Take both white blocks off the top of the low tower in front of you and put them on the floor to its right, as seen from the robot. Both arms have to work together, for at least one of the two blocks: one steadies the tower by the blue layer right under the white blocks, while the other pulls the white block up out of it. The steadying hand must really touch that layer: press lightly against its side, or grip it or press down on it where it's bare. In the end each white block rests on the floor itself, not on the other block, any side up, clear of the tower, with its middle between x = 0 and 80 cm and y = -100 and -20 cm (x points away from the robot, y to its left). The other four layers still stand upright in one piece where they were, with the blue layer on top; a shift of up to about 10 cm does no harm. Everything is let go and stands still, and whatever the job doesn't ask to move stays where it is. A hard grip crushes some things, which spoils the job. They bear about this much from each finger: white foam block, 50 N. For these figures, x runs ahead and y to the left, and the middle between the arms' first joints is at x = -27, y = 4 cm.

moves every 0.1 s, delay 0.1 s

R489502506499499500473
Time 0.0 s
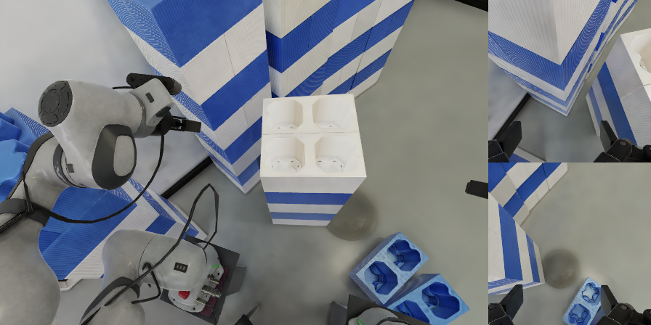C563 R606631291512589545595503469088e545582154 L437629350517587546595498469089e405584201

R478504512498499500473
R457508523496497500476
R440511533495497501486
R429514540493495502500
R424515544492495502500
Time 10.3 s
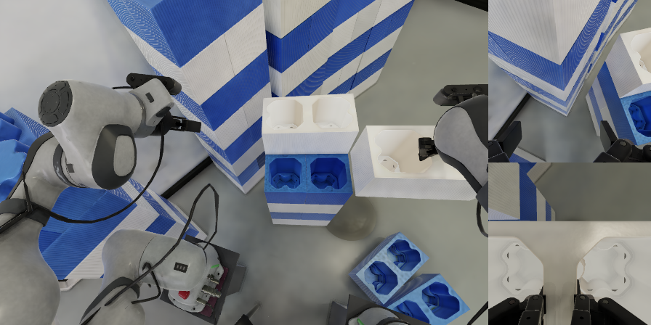C563 R599648319497599514600504492028e563556201 L437629350517587546595498469089e405584201

R578554504500500495490
R564573513500501495490
R553585519499501495490
R538593523499500496490
R528595526500500496490
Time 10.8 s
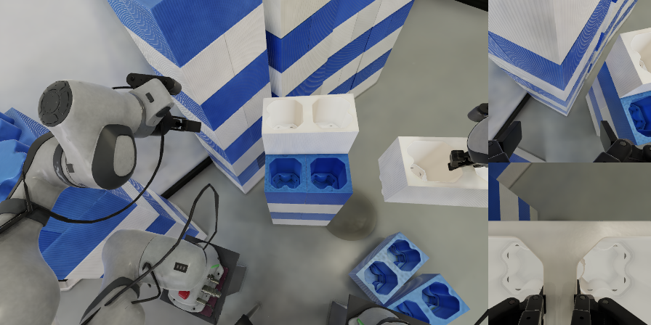C563 R621670320499599513600502490028e570556216 L437629350517587546595498469089e405584201

R517596528501501497490
R510595529
R504594531501501498490
R500593534501501498490
R498593536
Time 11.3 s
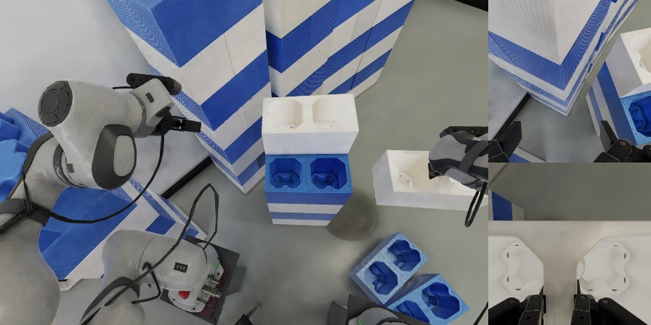C563 R624707328500599512599501489028e581565245 L437629350517587546595498469089e405584201

R498595537502502499490
R498596537
R499596536502502499490
R500597535503502499490
R500597535503502499490
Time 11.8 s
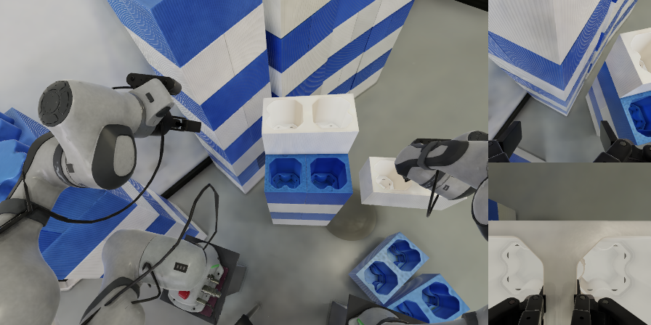C563 R622740338501599511599500488028e588585269 L437629350517587546595498469089e405584201

R500597535503503499490
R499598535503503499490
R499598534504504500490
R498599534504504500490
R498600532504504499490
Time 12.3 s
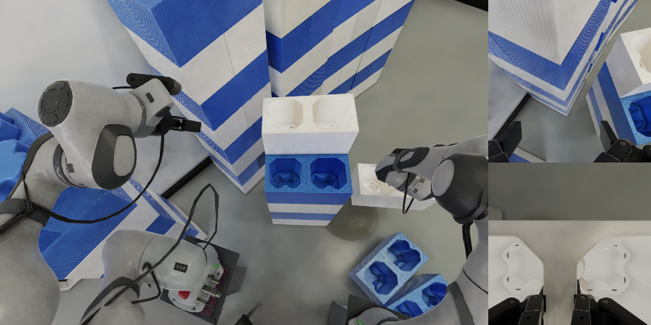C563 R621770345501600509599500487028e593610283 L437629350517587546595498469089e405584201

R498600531505504499490
R498599528505504499490
R498598525505503499490
R499587520505503499490
R500577517504503499490
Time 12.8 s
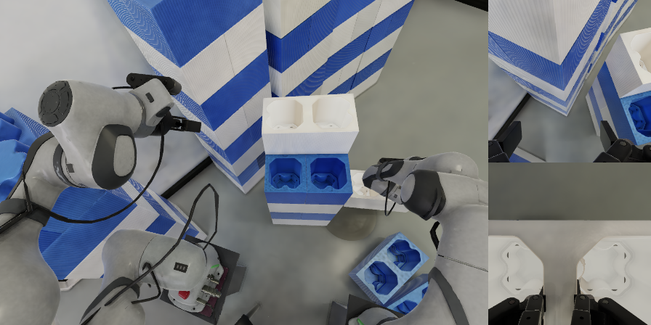C563 R621802350501599510599501486028e594641287 L437629350517587546595498469089e405584201

R500559514504503499490
R500544513503502499490
R500532511503502499490
R500526509
R500518507
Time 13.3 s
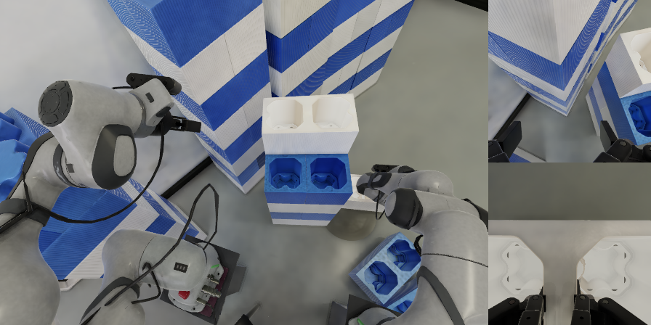C563 R621818352501599513599501486028e593660285 L437629350517587546595498469089e405584201

R500513504
R499509502
R499507501
R499506500
R499505500
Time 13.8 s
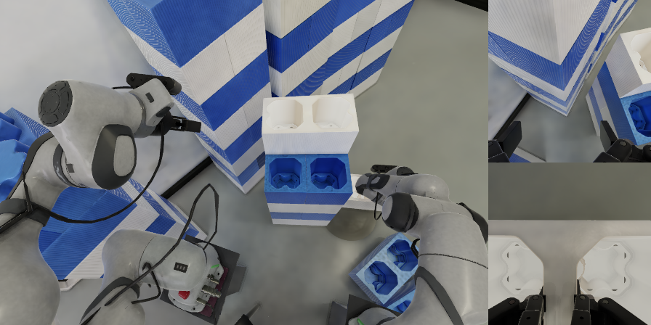C563 R621820354502599514599501485028e592664283 L437629350517587546595498469089e405584201

R499505499
R499504498
R499504498
R500504497
R500503497
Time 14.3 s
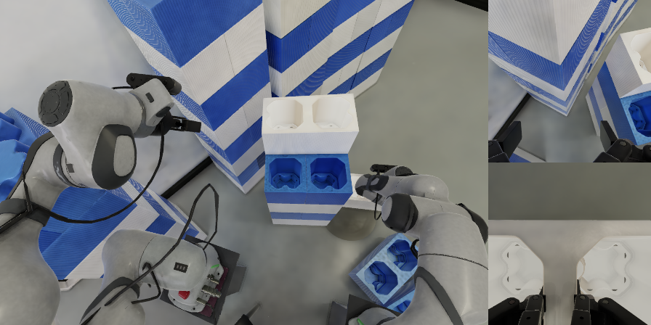C563 R621820354502599514599500484028e592665283 L437629350517587546595498469089e405584201

R500503497
R500502497500500500534 L500500500500500500460
R500501497500500500534 L500500500500500500460
R500490497500500500534 L509502498500500500460
R500478499500500500525 L519504495500500500460
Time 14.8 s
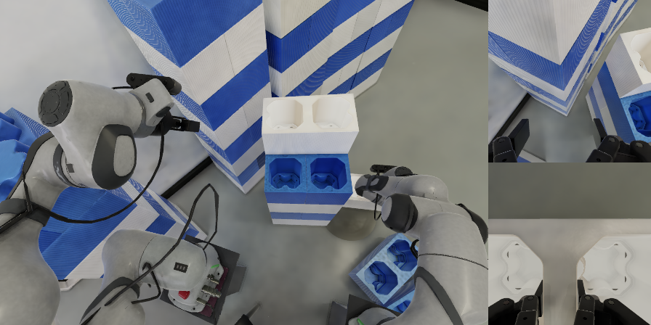C563 R620821354502599513599500484051e592662284 L437629350517587546595498469060e405584201

R501456500500500500516 L536509491500499500460
R500436499500500500507 L551512487500499499460
R498413496 L561514484500497499460
R496398492 L564514484500496499466
R492388488 L564515484500494499476
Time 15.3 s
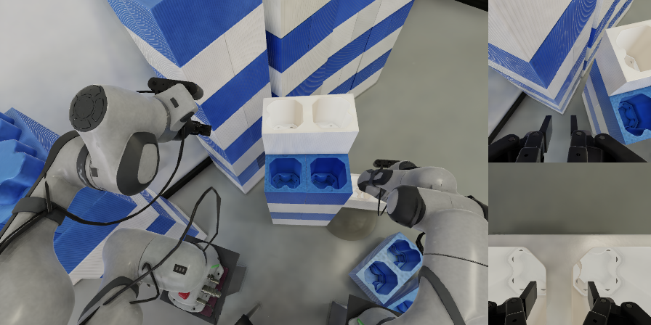C563 R623802359503599515599499484062e593646286 L454633345514588545595500470010e406583202

R488384484 L564516485499493499486
R485384480498498501500 L564519486499492499500
R481386478497498501500 L564521487498491499500
R478388476496498502500 L564523488498491498500
R477389476496498502500 L564525488497491498500
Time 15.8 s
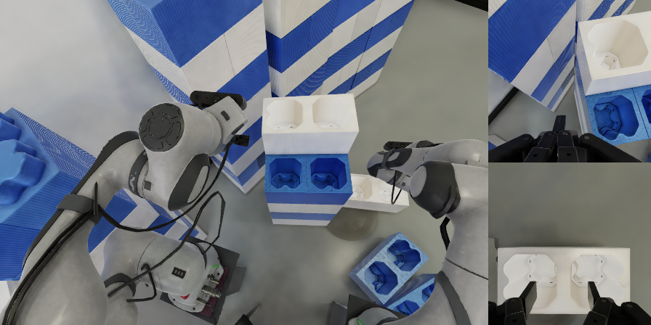C563 R622769362503599517599499484062e591617285 L473640339509589546598501478000e409579205

R477390477496498501500 L563528489497491498500
R477391478497497501500 L563531489497491499500
R475392480497497501500 L561535490497492499500
R473394481497497501500 L559538492497492499500
R471396482497498501500 L556542494497493498500
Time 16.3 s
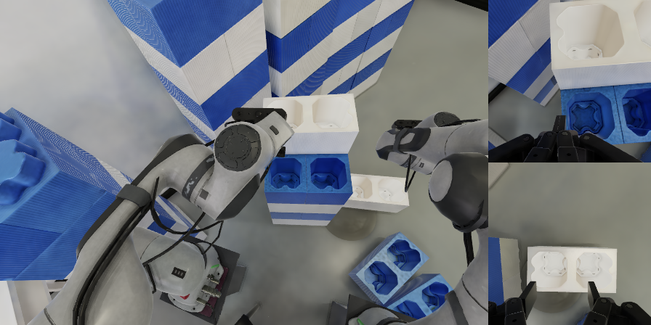C563 R617733364503599516599500486062e584590275 L493651334504589545599502487000e418571213

R470398483497498501500 L553544495496493498500
R470400485498497501500 L551547495497495498500
R470402486498497501500 L549549495497496497500
R471403486498497501500 L546551496498497497500
R471405487498497501500 L543552497499498498500
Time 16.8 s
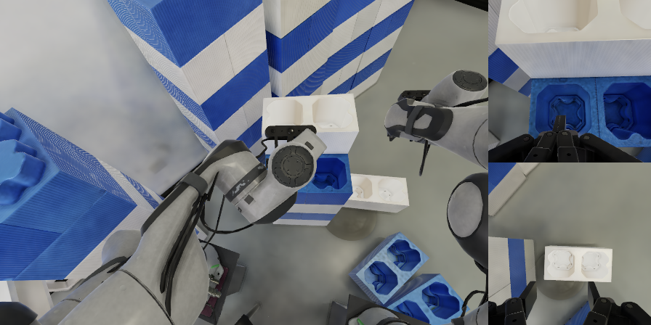C563 R609697366502599515599499488062e576572260 L509669331502590543600502492000e432565224

R468406490499497501500 L539548498
R465408493499497501500 L536543498
R456413495499497501500 L530532499499499497500
R448418497499497501500 L524523500499499497500
R435429499499497501500 L517512501499499497500
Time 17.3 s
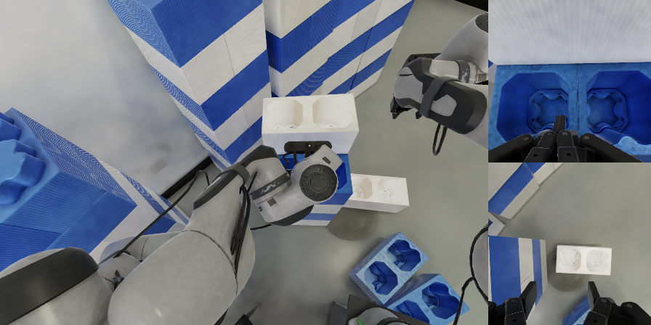C563 R598663368502599515599500489062e571563247 L519685329501591542600502493000e444562235

R426438500498496501500 L512505502
R416453499498496500500 L509500502
R411464499498496500500 L508499502
R407479499499496500500 L507498502
R406489498499497500500 L507498502
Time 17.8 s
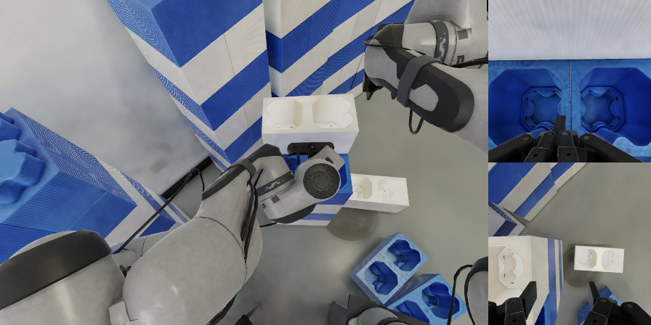C563 R568645372502599515600500490062e566561243 L521687329502591541600501493000e446562239

R407499497498497500500 L505498502
R408505498498497500500 L503499501
R417509499498497500500
R425510500498497500500
R443509499498497500500
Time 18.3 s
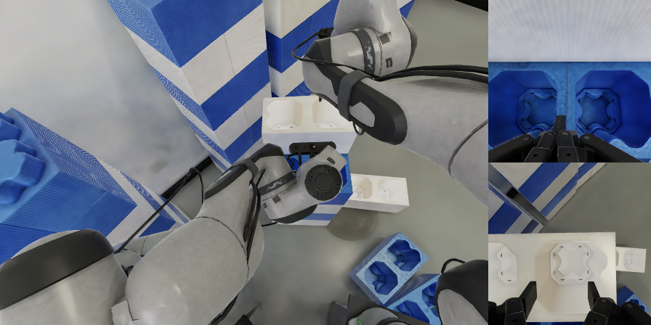C563 R533646373501599515600500491062e560563246 L522686330503591542600500493000e447562239

R458506499498497500500
R476503497
R487500496
R493498494
R494498493
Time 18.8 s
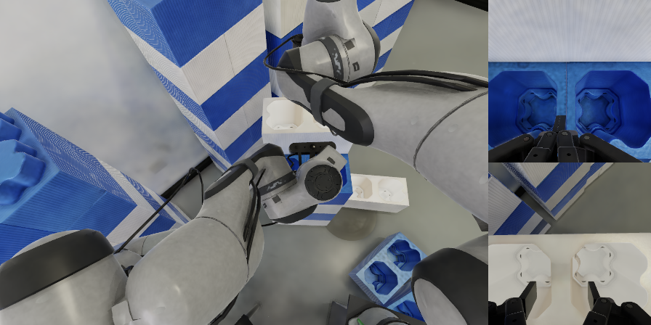C563 R526647375501599515600500491062e557565249 L522686330503591542600500493000e447562239

R494498492498497500500
R494499492498497500500
R495499493
R496499495
R499499496
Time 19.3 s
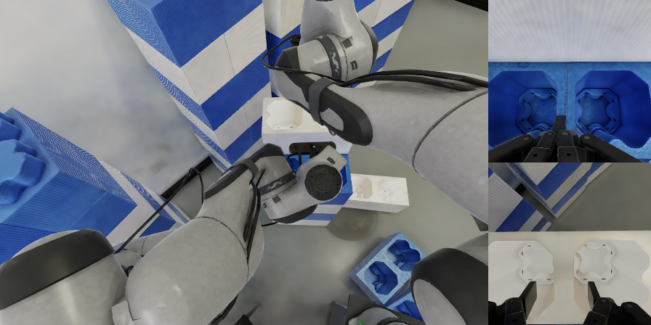C563 R524647373501599513600500492062e557565249 L522686330503591542600500493000e447562239

R501499498
R502499498
R502499499
R502499498
R501499498
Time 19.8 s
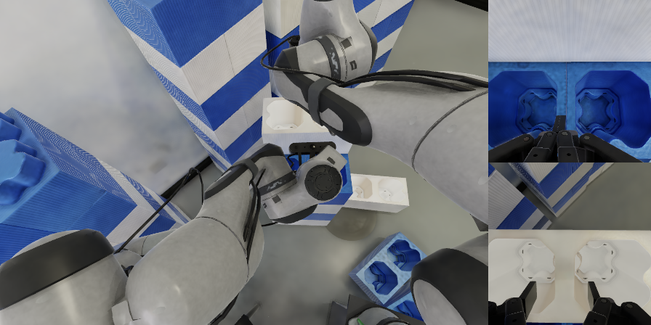C563 R525647373501599513600500494062e557565249 L522686330503591542600500493000e447562239

R500499498
R499499498
R499500498
R500501498
hold
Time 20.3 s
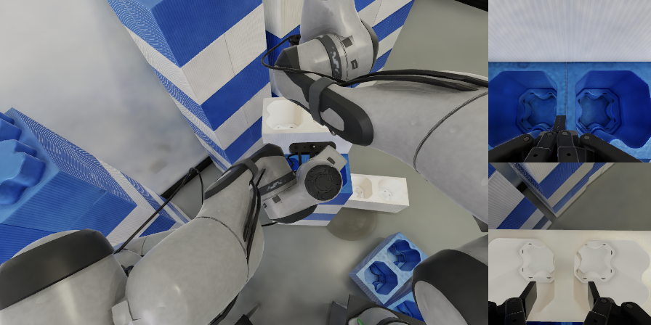C563 R525647373501599513600500494062e557564249 L522686330503591542600500493000e447562239

R500501498
hold
hold
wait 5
R499513501 L500510500
R499525501 L501519501
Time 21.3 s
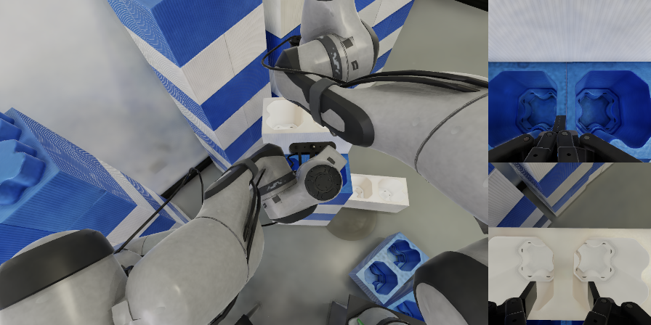C563 R525647372501599513600499494062e557564249 L522686329503591542600500493000e448562239

R498540502 L501526502
R498550505 L502529502
R497549507 L502524502
R498544508 L503518502
R498535509 L504513502
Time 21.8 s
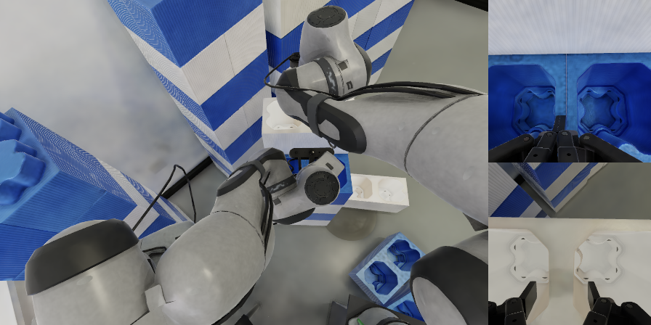C563 R525662370501599511600500495062e557565250 L522696330502591542600501493000e453564242

R498528509503502500500 L504511501
R498518509503502500500 L504507501
R499511509503502500500 L504503501
R499506509 L503502501
R499503510 L503501501
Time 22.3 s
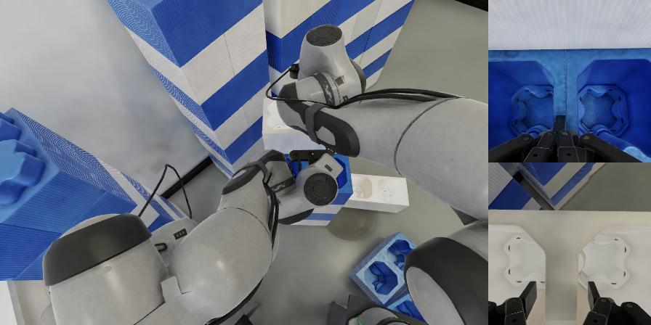C563 R524668370500599512600500495062e557566252 L522698330503591542600500492000e456564243

R499503509 L502501501
R499503509 L502501501
R500504508 L502501501
R500504506 L502501501
R501503505 L502501501
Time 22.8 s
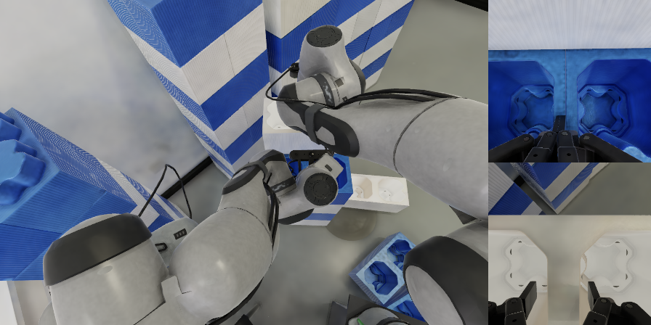C563 R524669372500599514600501493062e556566253 L522698330503591542600500492000e456564243

R501501503 L502501501
R501499502 L502501501
R500498502 L502501501
R500498502 L502501501
R500498501 L502501501
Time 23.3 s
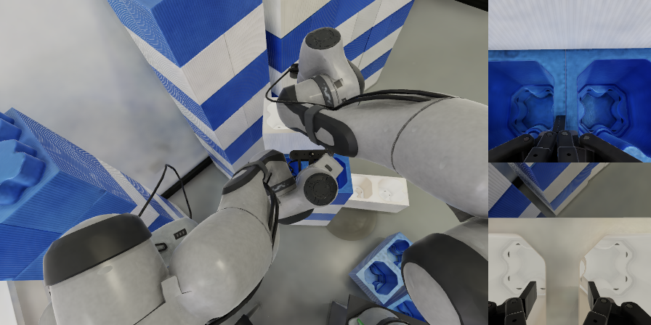C563 R524669372501599514600500493062e556567253 L522698330503591542600500492000e456564243

L502501501
L502501501
R501501499499500500460 L502501501
R502501499499500500460 L502501501
R502501499499500500460 L502501501
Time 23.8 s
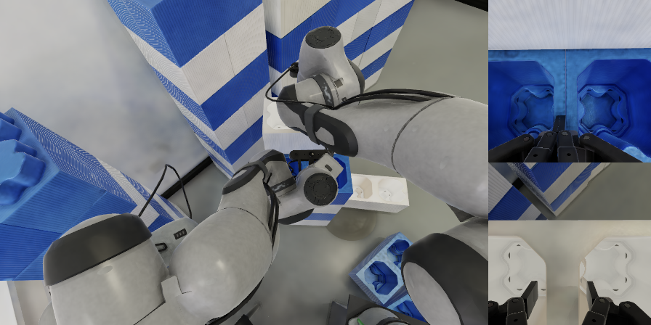C563 R525669373501599514600500493045e556567253 L522698330503591542600500492000e456564243

R501500499499500500460 L502501501
R500500499499500500460 L502501501
R499499498499499500470 L502501501
R499499498499499500472 L502501501
R499499498499499500472 L502501500
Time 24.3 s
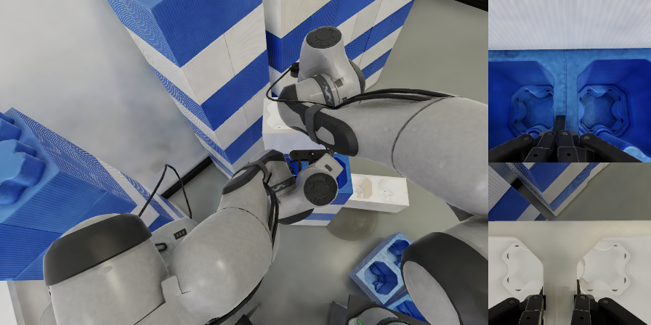C563 R525669373501599514600500493028e556567253 L522698330503591542600500492000e456564243

R499494498499499500472 L502501500
R500489498 L502501500
R500480498 L502501500
R500472499 L502501501
R500463499 L502501501
R500456498 L502501501
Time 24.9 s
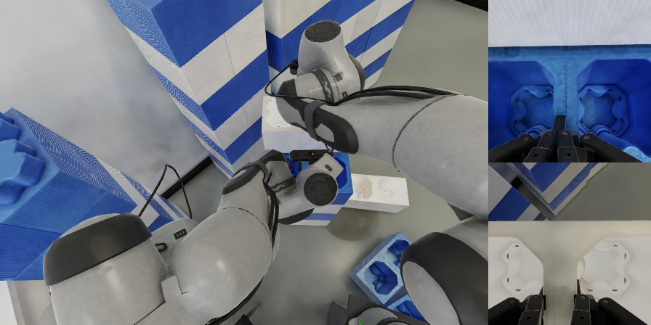C563 R525663374502599513600499492028e556567253 L522698330503591542600500492000e456564243

R501454496 L502501501
R500455495 L502501501
R500461495 L502501501
R499468495 L502501501
R499479495 L502501501
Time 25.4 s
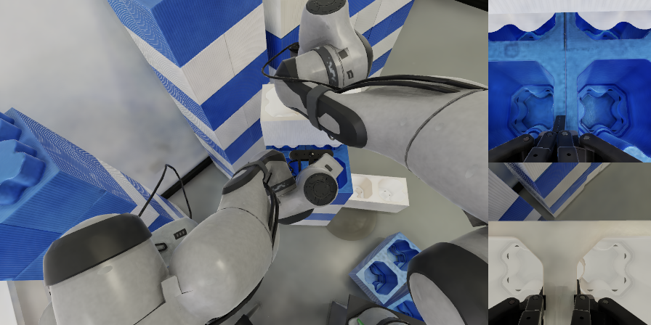C563 R525651374502599514600499492028e557565251 L522698330503591542600500492000e456564243

R499487495 L502501501
R499492495 L502501501
R498493495 L502501501
R498493495 L502501501
R498493495 L502501501
